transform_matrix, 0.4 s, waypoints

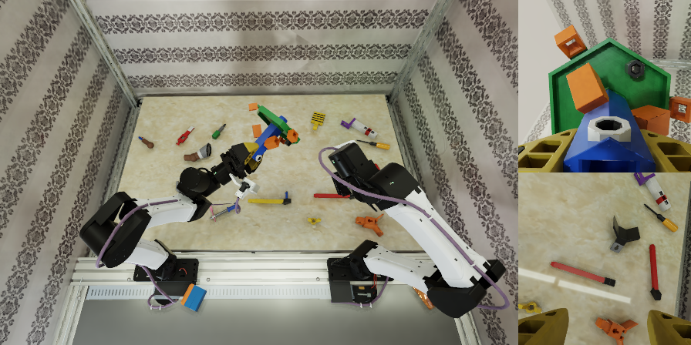R 203 -252 265, 60 -14 -79, 20 -93 32, 53. L 259 14 318, 44 -82 36, 21 -30 -93, 38. Camera -173 -11 966, 49 2 -87, 0 -100 -2
right matrix: 0.773 0.198 0.603 0.203 0.346 -0.928 -0.139 -0.252 0.532 0.315 -0.786 0.265; gripper: 0.053
left matrix: -0.875 0.211 0.436 0.259 -0.483 -0.300 -0.823 0.014 -0.043 -0.930 0.365 0.318; gripper: 0.038

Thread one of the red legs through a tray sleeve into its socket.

right matrix: 0.846 -0.245 0.473 0.185 -0.233 -0.969 -0.085 -0.259 0.479 -0.038 -0.877 0.223
left gripper: 0.000
